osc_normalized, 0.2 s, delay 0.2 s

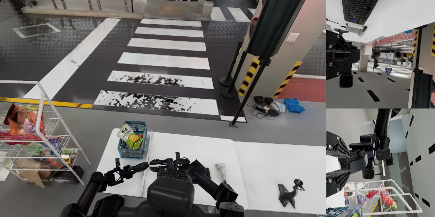R 388 126 236, -10 99 0, 99 10 -12, 23. L 389 162 235, 44 -90 -3, 12 2 99, 9. Camera -101 31 1332, 69 3 -72, 6 -100 2

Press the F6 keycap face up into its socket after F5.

[0.002, -0.001, 0.002, 0.000, 0.000, 0.000, 0.55, 0.000, 0.000, 0.000, 0.000, 0.000, 0.000, 1.00]
